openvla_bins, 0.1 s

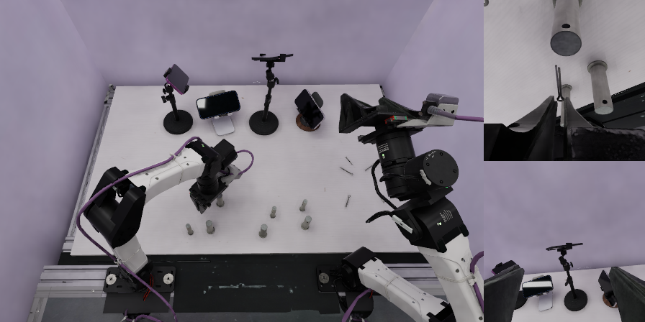R 246 -119 617, -11 -96 26, 93 0 36, 86. L -118 142 956, -1 53 85, 75 57 -35, 6. Camera 960, 0 -52 -85

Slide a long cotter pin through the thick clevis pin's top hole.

128 128 128 128 128 128 255 129 128 128 128 128 128 0
